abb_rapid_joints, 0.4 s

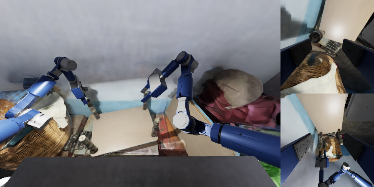R joints -43 124 116 -79 -8 117 91, 536 -19 445, -1 57 -82, -100 -1 1, 73. L joints -141 -71 125 -73 -39 109 32, 595 421 349, 1 2 -100, -85 -52 -2, 69. Torso joints 384. Base. Camera 118 -2 889, 70 0 -71, 0 -100 -1
T_ROB_R: MoveAbsJ [-42.9,124.5,115.5,-78.6,-8.1,117.0,90.9], vmax, fine, tool0;
T_ROB_R: g_MoveTo 72.5;
T_ROB_L: MoveAbsJ [-141.1,-71.3,124.9,-73.2,-39.1,109.0,32.2], vmax, fine, tool0;
T_ROB_L: g_MoveTo 69.2;
Set_torso [384.4];
Set_base [0.0,0.0,0.0];

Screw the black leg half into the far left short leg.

T_ROB_R: g_MoveTo 72.7;
T_ROB_L: MoveAbsJ [-140.7,-71.1,124.8,-74.4,-39.2,109.7,31.6], vmax, fine, tool0;
T_ROB_L: g_MoveTo 69.0;
